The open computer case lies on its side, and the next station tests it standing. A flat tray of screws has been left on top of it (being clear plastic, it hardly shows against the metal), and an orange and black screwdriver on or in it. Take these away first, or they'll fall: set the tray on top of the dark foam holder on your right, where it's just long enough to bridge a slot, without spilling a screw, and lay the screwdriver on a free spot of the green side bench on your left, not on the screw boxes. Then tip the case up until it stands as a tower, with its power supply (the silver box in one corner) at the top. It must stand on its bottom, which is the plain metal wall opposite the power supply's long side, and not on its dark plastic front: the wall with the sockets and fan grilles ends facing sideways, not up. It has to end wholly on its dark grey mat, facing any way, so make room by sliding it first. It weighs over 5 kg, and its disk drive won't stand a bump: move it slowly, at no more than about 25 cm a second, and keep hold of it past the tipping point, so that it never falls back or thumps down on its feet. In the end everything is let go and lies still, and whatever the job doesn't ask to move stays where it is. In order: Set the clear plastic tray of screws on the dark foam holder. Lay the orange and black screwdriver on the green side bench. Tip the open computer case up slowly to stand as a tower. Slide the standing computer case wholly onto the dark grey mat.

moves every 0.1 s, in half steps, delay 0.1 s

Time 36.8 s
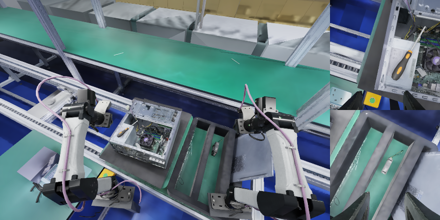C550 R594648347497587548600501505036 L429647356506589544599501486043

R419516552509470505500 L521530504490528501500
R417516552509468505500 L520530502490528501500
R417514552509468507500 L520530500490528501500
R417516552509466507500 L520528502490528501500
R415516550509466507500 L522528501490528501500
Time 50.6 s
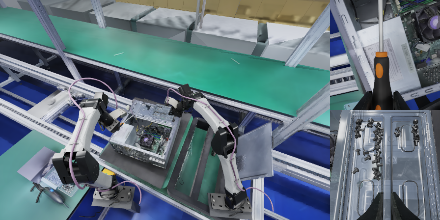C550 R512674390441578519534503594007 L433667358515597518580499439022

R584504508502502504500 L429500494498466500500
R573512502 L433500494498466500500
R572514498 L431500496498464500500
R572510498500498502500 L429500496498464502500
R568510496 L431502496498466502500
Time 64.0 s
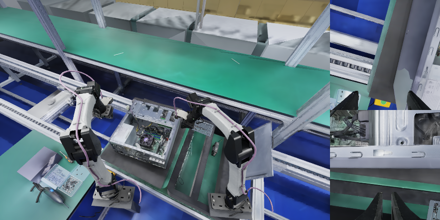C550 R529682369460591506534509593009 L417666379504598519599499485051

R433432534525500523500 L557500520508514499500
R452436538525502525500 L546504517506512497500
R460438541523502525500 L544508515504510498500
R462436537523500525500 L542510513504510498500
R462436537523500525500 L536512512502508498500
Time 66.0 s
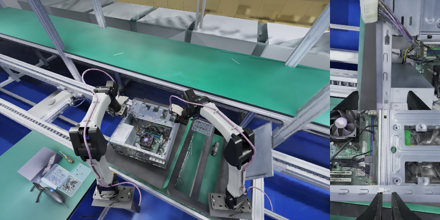C550 R518672373450585517533501594009 L437670385508597522595499468051

R502506498
R502504500
R502504500
R502504500
hold
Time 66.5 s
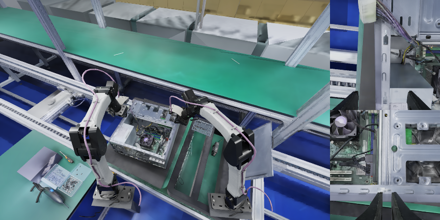C550 R518673373451585517533501594009 L437670385509597521595499468051

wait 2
L501518508
L502540516
L504554520
L503554526
L503546528
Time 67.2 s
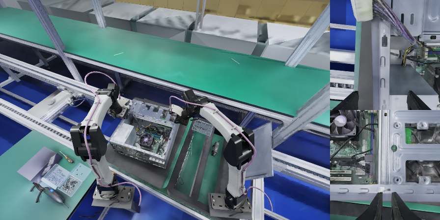C550 R518673373451585517534501594009 L437675385509597520595498468051

L501542528
L501538522
L502534518
L502526514
L501524512
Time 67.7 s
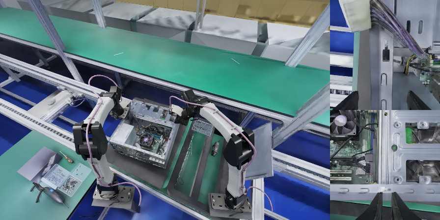C550 R519673373451586517534501594009 L438681388509597522595499468051

L499526510
L499530508
L499532508
L499528508
L499520508
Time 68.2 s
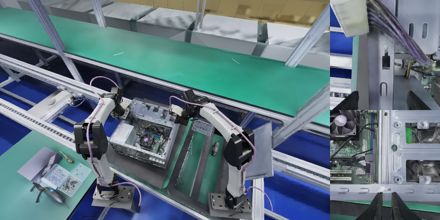C550 R519673373451586517534501594009 L438684389509597523595499468051

L499516506
L499514506
L498514504
L498514504
L498512502
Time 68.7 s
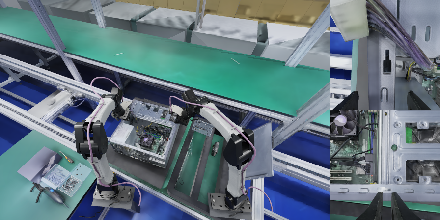C550 R519673373451586517534501594009 L438685389509597523595499468051

L498506502
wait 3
L500496500
L500492500
L500492500500502502460
L498492500500502502460
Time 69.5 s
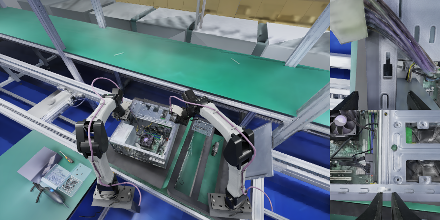C550 R519673373451586517534501594009 L438687390509597522595498468042

L498492500500502502467
L500492500500500500478
L500492500500498500478
L500492500500498500478
R501500506 L492460517514500502490
R501500512 L484426534529502505490
R501500512 L475398547539504507490
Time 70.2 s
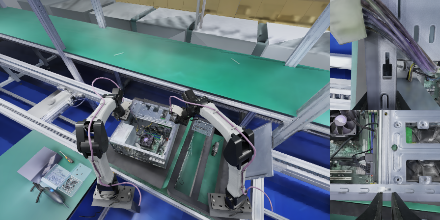C550 R519673373451586516534501594009 L438687390508597522594499467022

R499496512 L471368558552504510490
R499488510 L465350564558506513490
R499484510 L456332570564508517490
R497486510 L448328571565508519490
R495488509 L440324571567510520490
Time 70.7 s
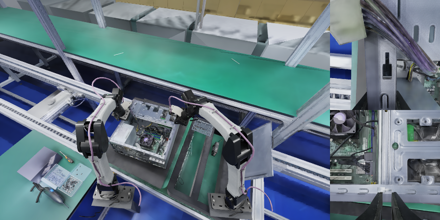C550 R518674373452586515534503594009 L438687390508597521594499466022

R489492507 L430324573567510522490
R484496504 L422324574567512524490
R478500503500502500500 L414322574568512526490
R472502499 L406322575568512526490
R466502498502504500500 L394322577568514528490
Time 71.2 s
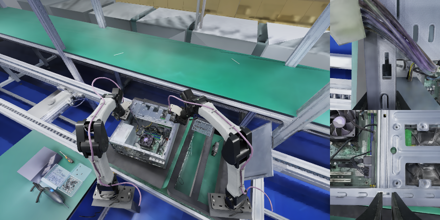C550 R517674374451586516534502594009 L438687390509597521594499465022

R464502498 L388322578568514528490
R460502501502506502500 L382322578568516530490
R458502505504508502500 L380320578568516530490
R500500500500500500500 L500500500500500500490
R500500500 L500500500500500500490
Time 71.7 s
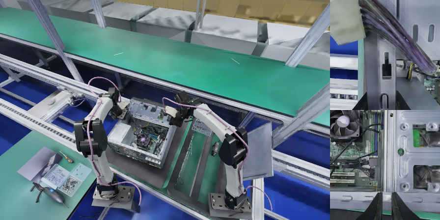C550 R510675371452586514535504594009 L434687390509597521593499464023

R504498502 L508498499
L502496500
L500496500
R502496502 L494452521521498504490
R504494504 L487410542537498508490
R505492505 L478368555554498510490
R507490505502500502500 L474328568568500512490
